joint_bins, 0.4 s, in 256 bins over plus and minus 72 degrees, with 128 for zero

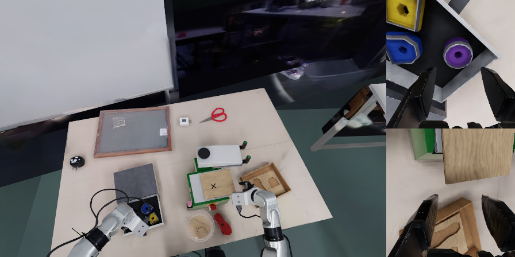R joints -28 -49 4 3 -22 -4 78, 334 -207 99, 43 34 -84, 86 14 50, 52. L joints -42 96 -53 -25 4 1 -76, 201 246 76, -2 7 -100, -84 54 5, 52. Camera 73 -4 1067, 50 1 -87, 3 -100 1

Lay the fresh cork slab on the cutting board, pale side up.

94 131 164 149 121 141 140 163 128 128 128 128 128 128 128 164
